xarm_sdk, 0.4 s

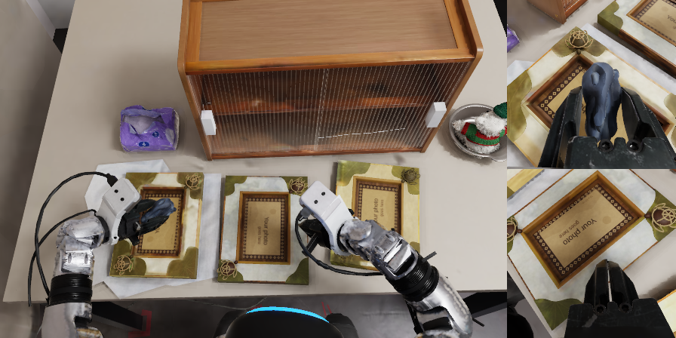R 281 -13 63, 34 60 -72, 86 -51 -1, 0. L 285 269 72, 56 -58 -59, -72 -70 1, 35. Camera 2 5 860, 44 10 -89, 11 -99 -6
right.set_servo_cartesian([281.0, -13.1, 63.3, -178.8, -43.8, 58.4])
right.set_gripper_position(0)
left.set_servo_cartesian([284.9, 269.5, 72.3, 178.7, -53.9, -44.7])
left.set_gripper_position(370)

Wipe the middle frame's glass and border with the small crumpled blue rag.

right.set_servo_cartesian([281.0, -13.2, 63.3, -178.7, -43.8, 58.4])
left.set_servo_cartesian([300.0, 216.8, 72.6, 179.3, -53.7, -49.4])
left.set_gripper_position(0)
